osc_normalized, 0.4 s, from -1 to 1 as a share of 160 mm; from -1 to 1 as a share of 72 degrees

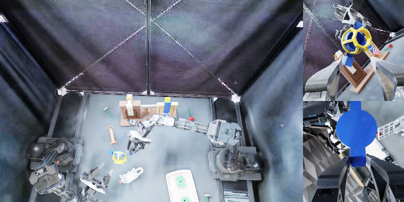R -18 74 241, -65 59 -48, 11 -56 -82, 25. L -88 185 176, 66 -64 39, -35 -72 -60, 49. Camera -240 -37 1267, 44 1 -90, 4 -100 1

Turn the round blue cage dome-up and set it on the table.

[-0.094, -0.029, 0.198, -0.195, 0.286, -0.148, 1.00, 0.000, 0.000, 0.002, 0.003, -0.003, 0.001, -0.59]
